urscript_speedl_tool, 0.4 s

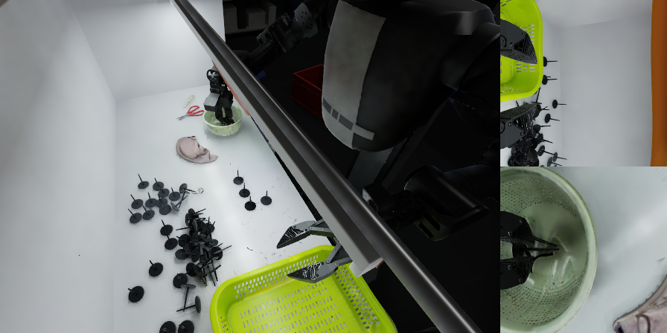R -117 675 904, -1 99 15, -97 -4 25, 15. L 72 493 193, -92 27 -27, -28 1 96, 56. Camera 700, 0 74 68, 100 0 0

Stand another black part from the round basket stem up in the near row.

speedl(in_tool([-0.001, 0.001, 0.015, 0.10, -0.09, 0.05]), a=5) # right
rq_move(214) # right
speedl(in_tool([0.000, 0.000, 0.000, 0.00, 0.00, 0.00]), a=5) # left
rq_move(101) # left
